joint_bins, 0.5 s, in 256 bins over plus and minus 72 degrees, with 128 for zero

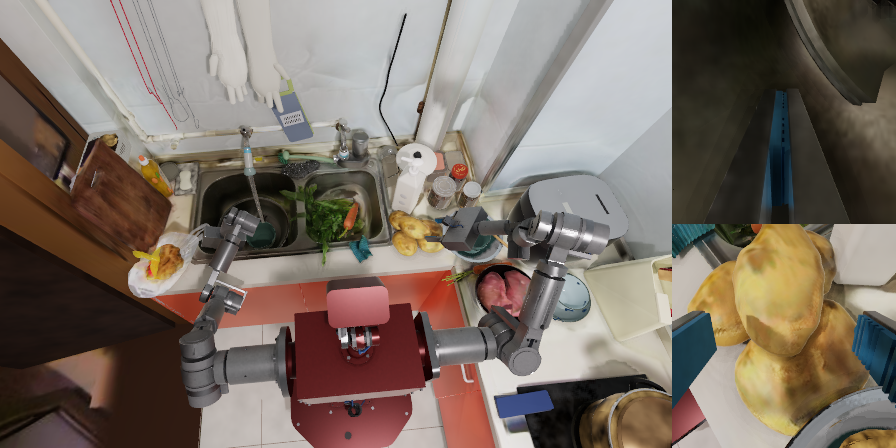R joints 42 75 65 108 79 51 -149, 411 -322 308, 40 54 -74, 80 -59 1, 73. L joints -128 -84 121 -70 0 111 -21, 474 467 133, 0 41 -91, 0 -91 -41, 0. Camera -123 44 1408, 47 -3 -88, -8 -100 -1

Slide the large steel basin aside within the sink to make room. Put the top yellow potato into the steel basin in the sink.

126 126 132 127 127 125 126 255 129 128 128 129 128 126 127 0
